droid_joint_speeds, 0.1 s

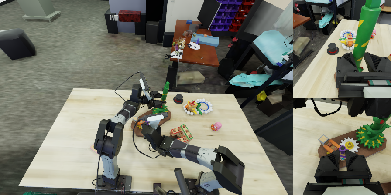R joints 59 91 54 -1 37 25, 325 66 127, 84 23 -49, 26 -96 1, 16. L joints -15 108 78 7 56 20, 456 -30 227, 30 -93 -21, -95 -30 -3, 30. Camera -58 76 865, 63 1 -78, 4 -100 2

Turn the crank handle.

[0.00, 0.00, 0.00, 0.00, 0.00, 0.00, 0.87, -0.03, -0.12, -0.18, 0.31, -0.11, -0.23, 1.00]
